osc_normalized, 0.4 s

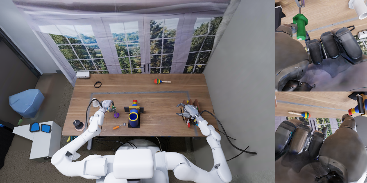R 430 -374 216, 27 65 -71, -96 20 -19, 50, tips -50 -139 228, -47 -201 228, -17 -149 123, 4 -150 118, 19 -160 112. L 513 174 190, 11 -22 -97, 95 30 4, 14, tips -64 149 220, -66 174 223, -35 144 125, -13 145 122, 3 153 113. Camera -113 -18 1442, 53 -2 -85, -7 -100 -2

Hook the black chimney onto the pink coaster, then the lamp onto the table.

[0.000, 0.000, 0.000, 0.000, 0.000, 0.000, -0.04, 0.000, 0.000, 0.000, 0.000, 0.000, 0.000, 0.000, 0.000, 0.000, 0.000, 0.000, 0.000, 0.000, 0.000, 0.000, -0.035, 0.181, 0.083, -0.001, -0.003, 0.003, 1.00, 0.000, 0.000, 0.000, 0.000, 0.000, 0.000, 0.000, 0.000, 0.000, 0.000, 0.000, 0.000, 0.000, 0.000, 0.000]
